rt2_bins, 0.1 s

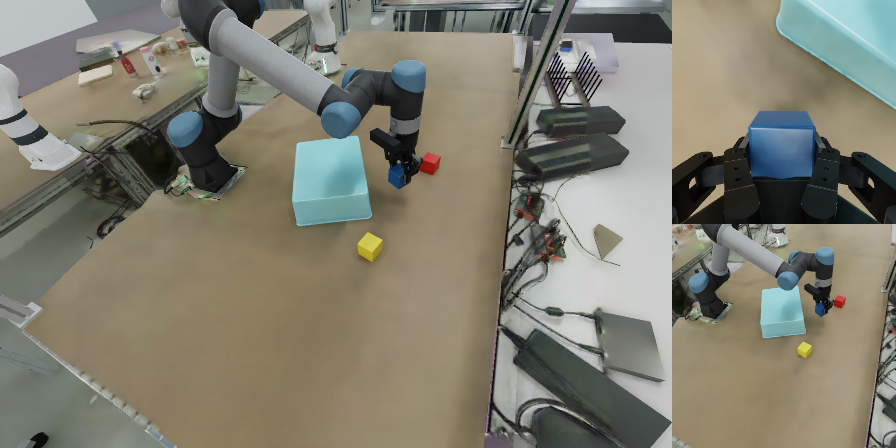R 691 112 106, -1 0 -100, -85 53 1, 47. Camera 839 -547 667, -34 56 -76, 91 40 -11

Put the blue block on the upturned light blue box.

0 110 120 136 128 128 128 236
